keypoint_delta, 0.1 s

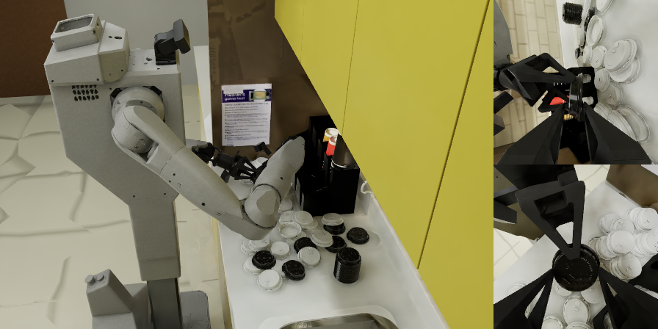R 63 1155 1606, -50 82 28, 58 8 81, 71. L 27 1155 1625, 91 26 -31, -25 96 9, 31. Camera 1305, 0 56 83, 100 0 0

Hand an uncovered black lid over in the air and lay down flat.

R500500500502501503497500496 L500500498501493500497508501
